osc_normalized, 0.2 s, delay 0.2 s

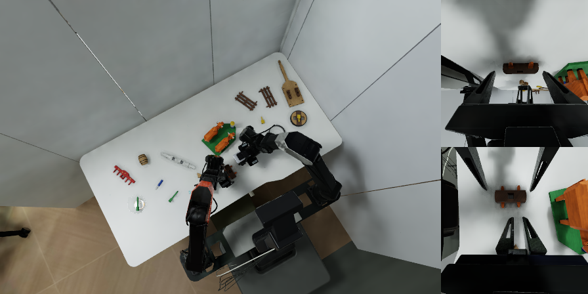R 302 -46 45, -2 60 -80, 100 8 3, 15. L 278 27 31, 1 -49 -87, 100 4 -1, 90. Camera 119 148 1462, 20 -10 -98, -46 -89 0

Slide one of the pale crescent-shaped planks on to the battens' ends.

[0.007, -0.133, -0.012, -0.162, -0.057, 0.148, 0.57, 0.000, 0.002, 0.000, 0.000, 0.000, 0.000, -0.91]
